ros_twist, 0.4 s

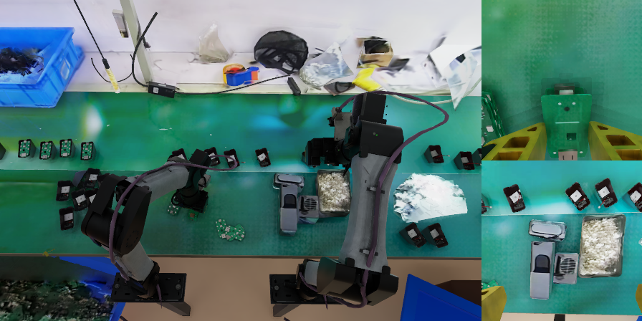R 270 -269 312, 46 2 -89, 2 -100 -2, 94. L 247 118 29, 0 0 -100, -27 -96 0, 30. Camera -139 -31 918, 54 0 -84, 1 -100 1

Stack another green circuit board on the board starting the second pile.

right_twist: {linear: {x: 0.000, y: 0.000, z: 0.000}, angular: {x: 0.00, y: 0.00, z: 0.00}}
right_gripper: {position: 0.094}
left_twist: {linear: {x: 0.002, y: 0.000, z: -0.001}, angular: {x: -0.01, y: -0.01, z: 0.00}}
left_gripper: {position: 0.024}
